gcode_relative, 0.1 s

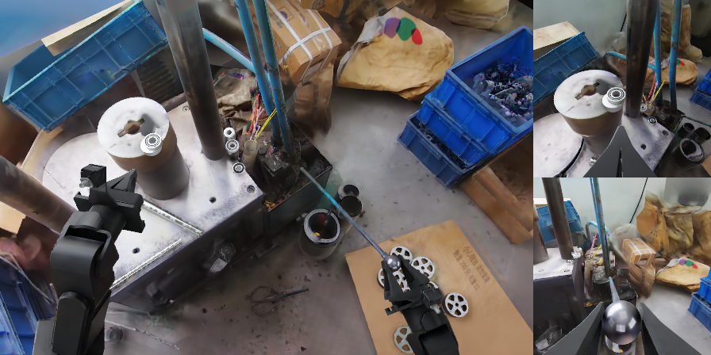R 465 -435 130, 100 6 -3, 6 -100 0, 34. L 709 15 326, 84 -42 -34, -45 -89 0, 0. Base. Camera 383 -135 920, 40 -11 -91, -28 -96 0

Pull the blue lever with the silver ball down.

T1 G91 G1 X0.8 Y0.4 Z2.5 A0.1 B-0.3 C-0.1 S27.3
